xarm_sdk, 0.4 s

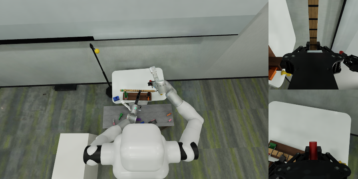R 539 -133 292, 54 15 -83, 25 -97 -1, 15. L 498 -33 171, 94 -33 -1, 1 0 100, 16. Camera 37 14 1368, 38 0 -93, -4 -100 -2
right.set_servo_cartesian([539.1, -133.4, 292.1, -179.0, -34.4, 13.6])
right.set_gripper_position(184)
left.set_servo_cartesian([498.1, -33.4, 170.8, 90.8, 0.3, 70.9])
left.set_gripper_position(191)

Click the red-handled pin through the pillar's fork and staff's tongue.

right.set_servo_cartesian([576.5, -133.3, 253.2, -179.0, -27.4, 4.4])
right.set_gripper_position(0)
left.set_servo_cartesian([497.9, -33.5, 170.7, 90.9, 0.3, 70.9])
left.set_gripper_position(0)
